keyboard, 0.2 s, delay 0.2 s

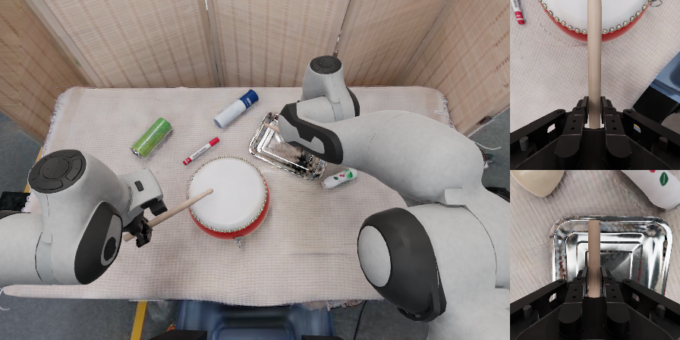R 166 821 452, 5 100 -2, -43 0 -90, 16. L -266 665 139, -3 100 -1, 52 0 -86, 16. Camera 868, -1 92 39, 100 1 0

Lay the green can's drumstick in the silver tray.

R> r8 z15 L> d29 r2 w46 e6 l1 x16
